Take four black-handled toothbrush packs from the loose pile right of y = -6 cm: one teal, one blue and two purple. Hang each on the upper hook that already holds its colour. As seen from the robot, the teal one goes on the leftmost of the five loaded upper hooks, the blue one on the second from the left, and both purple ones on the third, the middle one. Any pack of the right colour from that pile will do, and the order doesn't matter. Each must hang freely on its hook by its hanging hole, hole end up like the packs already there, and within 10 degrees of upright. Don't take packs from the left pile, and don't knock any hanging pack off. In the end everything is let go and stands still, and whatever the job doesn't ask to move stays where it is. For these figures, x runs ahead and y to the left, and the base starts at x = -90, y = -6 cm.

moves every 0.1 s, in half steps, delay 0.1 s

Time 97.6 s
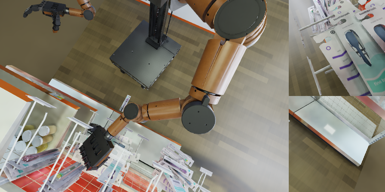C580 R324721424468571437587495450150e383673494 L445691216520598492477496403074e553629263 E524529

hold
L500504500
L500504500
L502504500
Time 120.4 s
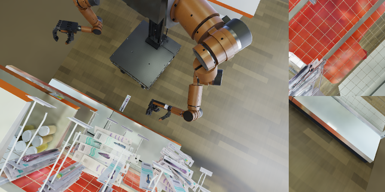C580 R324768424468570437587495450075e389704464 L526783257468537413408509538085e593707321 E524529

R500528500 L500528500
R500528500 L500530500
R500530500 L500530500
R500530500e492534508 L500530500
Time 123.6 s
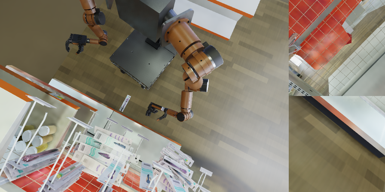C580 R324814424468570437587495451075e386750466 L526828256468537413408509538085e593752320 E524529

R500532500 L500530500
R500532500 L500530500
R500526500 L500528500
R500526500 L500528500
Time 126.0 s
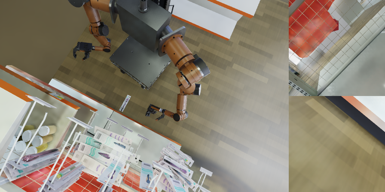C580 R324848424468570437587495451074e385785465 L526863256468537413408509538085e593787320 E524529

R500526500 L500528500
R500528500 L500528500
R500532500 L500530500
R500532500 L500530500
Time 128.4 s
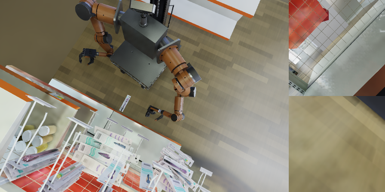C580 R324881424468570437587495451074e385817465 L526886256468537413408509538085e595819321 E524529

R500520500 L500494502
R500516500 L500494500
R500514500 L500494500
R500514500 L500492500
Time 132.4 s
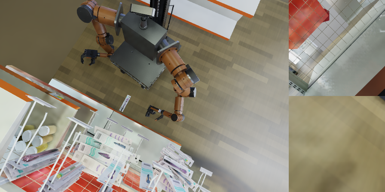C580 R324892428470574440585492448074e387823464 L526885256468537413408509538085e597825321 E524529

R498504527505506495500
R498504527505506495500 L500504500
R498502517503504495500e501488512 L500508500
R498500517503504495500e501486514 L500504500
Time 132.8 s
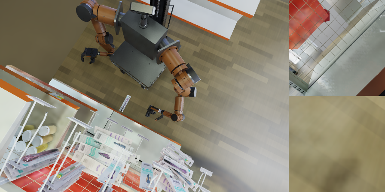C580 R324893434470578445582491444074e387820465 L526885256468537413408509538085e597822321 E524529

R496504526505506495500 L500506500
R499502523507504494500
R498504527506506492500 L500506500
R498500527505506495500
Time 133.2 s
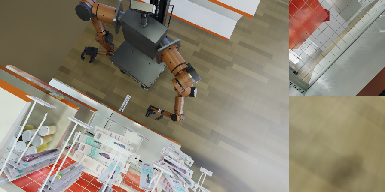C580 R323894439472581449579490440074e387817466 L526885256468537413408509538085e596819321 E524529

R498504527505506495500 L500504500
R498506525506506492500 L500508500
R498500517503504495500 L500504500
R498500517503504497500 L500504500
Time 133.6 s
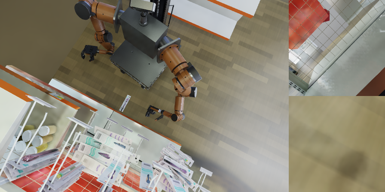C580 R323896444473584453576489436074e386814467 L526885256468537413408509538085e596816321 E524529

R497504523505504495500 L500508500
R497504523504506493500e506484525 L500506500
R497504523509506494500e525484562 Le494474499
R503500530504504493500
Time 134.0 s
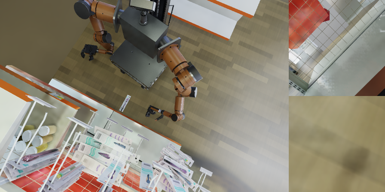C580 R322897449475587458573489433074e384812465 L527885256468537413408509538085e595814321 E524529

R498504527504506493500 L500504502
R498502527505506495500 L500506502
R498502515503504497500 L500508500
R498500517503504497500 L500504500
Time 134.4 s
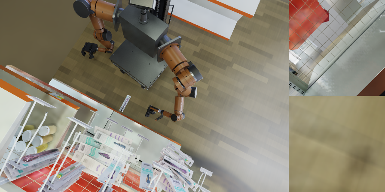C580 R322898455477590462570488430074e385810468 L526885256467537413408509538085e594811320 E524529

R499504523505506495500 L500506500
R498506527506506492500 L500506500
R495504522506506492500e508490539 L500504500
R496504526507506494500e524488572 Le493476498
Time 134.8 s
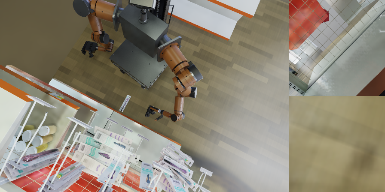C580 R322900460480592467566488426074e380808463 L526885256468537413408509538085e594810320 E524529

R501498531503506495500e499490523 L500496500
R496506528504506493500e467488465 L500504500
R498504515505504495500e487490482 L500506500
R498502515505504497500e493494498 L500506500
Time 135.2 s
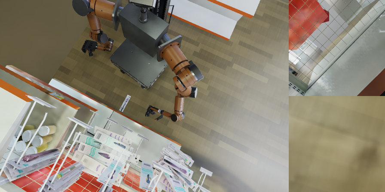C580 R322901466482594471563488423074e377807465 L526885256467537413408509538085e593808319 E524529

R498504523505506495500e487494497
R498504523505506495500e483492496
R498504525505506495500e485492499
R498506525505506495500
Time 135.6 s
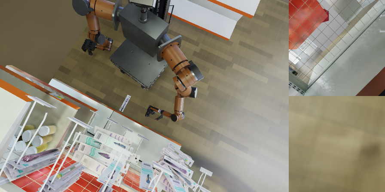C580 R321902471485596476559489420074e372806464 L526885256467537413408509538085e593808319 E524529

R496506526505506495500
R496504526504506493500
R498502515503504495500
R498502515503502497500e495496512
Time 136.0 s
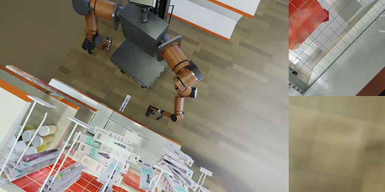C580 R321903476488597479555489417074e368805463 L526886256467537413408509538085e593808319 E524529

R499504523505504495500e489496513
R498506527507506494500
R496506526507506494500
R498504525505506495500
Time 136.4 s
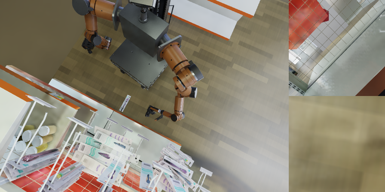C580 R321904481492598484552491415074e365805464 L526886256467537413408509538085e593808319 E524529

R498504525505506495500
R496506526505506495500
R498502515503504495500
R498502517503504495500
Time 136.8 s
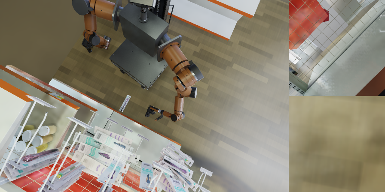C580 R320906486495599488548492413074e362804464 L526886256467537413408509538085e593808319 E524529

R498504523505506495500e494496510
R498504525507506494500e495496512
R498506525505506495500
R498506525505506495500
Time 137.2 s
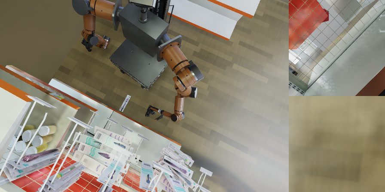C580 R320907491499600492544493410074e359803465 L526886256467537413408509538085e593808319 E524529

R498504527507506494500
R496504526505506495500
R498502515
R498502517503504497500
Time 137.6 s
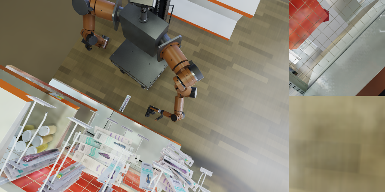C580 R320908497503600496540495409074e357803466 L526886256467537413408509538085e593808319 E524529

R498506525507506494500
R496506526505506495500
R498504525505506495500
R498504527507506494500
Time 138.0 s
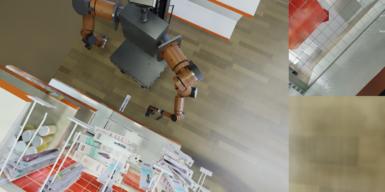C580 R319909502507600499536497407074e355802467 L526886256467537413408509538085e593808319 E524529

R498504525505506495500
R498504523503504495500
R498502517503504495500
R498502515503504497500
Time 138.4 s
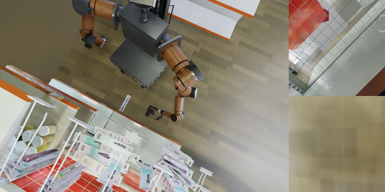C580 R319911507511599503532499405074e354802468 L526886256467537413408509538085e593808319 E524529

R498504515503504497500e506498507
R498504517503504495500
R498502515503502497500
R498500515503502497500e506498507
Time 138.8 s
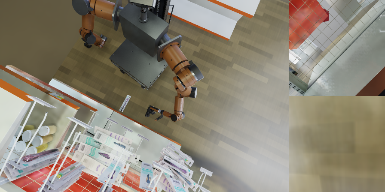C580 R319912510514599505530500405074e353802469 L526886256467537413408509538085e593808319 E524529

R499502513
R499502511501502498500e508498506
R500500510503504497500
R498500509
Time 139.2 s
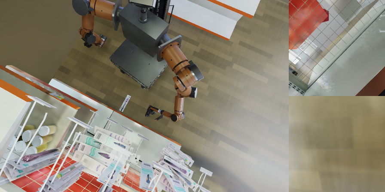C580 R319912513517598507528502404074e353802470 L526886256467537413408509538085e593808319 E524529

R498502507e508498508
R499500506501502498500
R499500506
R499500504e508498506
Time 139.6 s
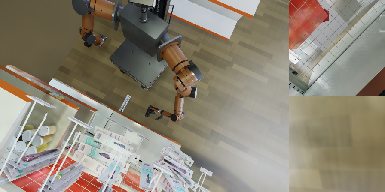C580 R319912515518598507527502404074e352802471 L526886256467537413408509538085e593808319 E524529

R499500506502502500500
R499500504
R499500504
R499500504501500498500
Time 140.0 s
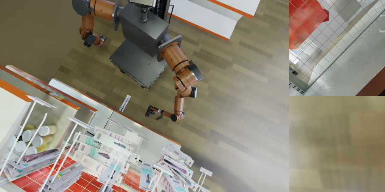C580 R318913516518598508526503403074e353802471 L526886256467537413408509538085e593808319 E524529

R501500504
R499500504e509498504
R499500504502502500500
R499500504
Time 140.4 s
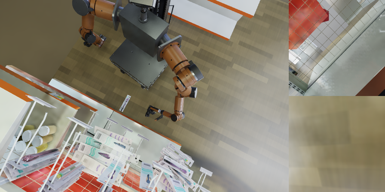C580 R318913517520598509526504403074e353802471 L526886256467537413408509538085e593808319 E524529

R499500504
R499500504
R499500504501502498500
R500500502
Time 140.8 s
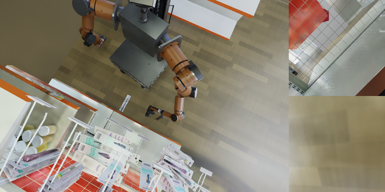C580 R318913518520597509525504403074e353802472 L526886256467537413408509538085e593808319 E524529

hold
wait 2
B501505503
B502510506
B503514509
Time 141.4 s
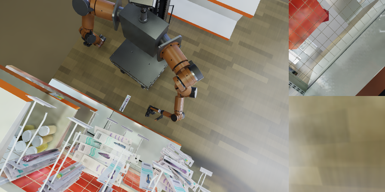C580 R318913518521597510524504403074e353802471 L526886256468537413408509538085e593808319 E524529

B504519511
B505521512
B505522513
B505522513
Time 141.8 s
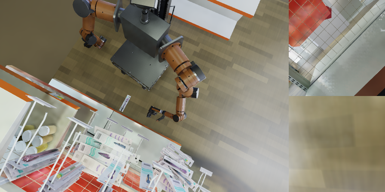C580 R320913512521597510526504403074e355802467 L531886254469537413408509537085e597808318 E524529

B505522513
B505522513
B505521513
B505521513
